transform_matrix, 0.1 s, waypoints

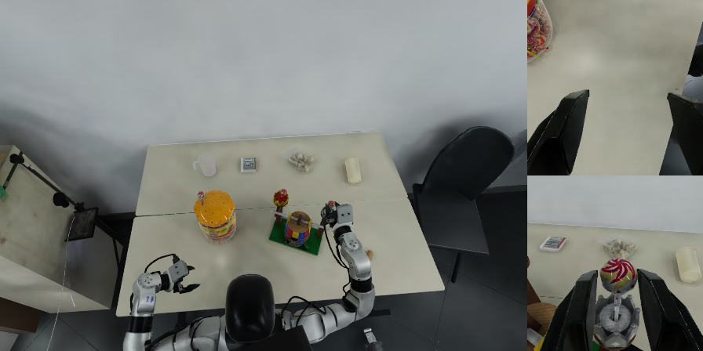R 367 -271 272, 97 14 -19, 14 -99 -1, 26. L 188 208 135, 28 -72 -64, -93 -38 2, 56. Camera -106 -13 1159, 57 -3 -82, -5 -100 0
right matrix: 0.193 0.137 0.972 0.367 0.020 -0.991 0.136 -0.271 0.981 -0.007 -0.194 0.272; gripper: 0.026
left matrix: 0.252 -0.925 0.283 0.188 -0.585 -0.379 -0.717 0.208 0.771 0.015 -0.637 0.135; gripper: 0.056

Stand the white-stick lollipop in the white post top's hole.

right matrix: 0.185 0.144 0.972 0.366 0.021 -0.990 0.143 -0.270 0.982 -0.006 -0.187 0.268; gripper: 0.000
left matrix: 0.247 -0.928 0.279 0.188 -0.588 -0.372 -0.718 0.207 0.770 0.013 -0.637 0.136
